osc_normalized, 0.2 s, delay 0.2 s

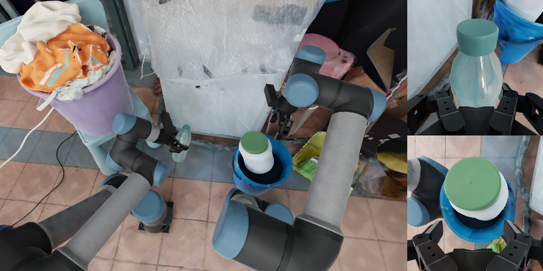R 276 -198 408, -24 8 -97, 97 5 -24, 85. L 269 150 263, 24 -63 -74, -90 -43 8, 60. Camera -183 33 1089, 51 3 -86, 10 -99 2

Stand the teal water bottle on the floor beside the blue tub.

[0.000, 0.000, 0.000, 0.000, 0.000, 0.000, -1.00, 0.051, -0.202, -0.103, -0.075, -0.035, -0.165, 0.53]
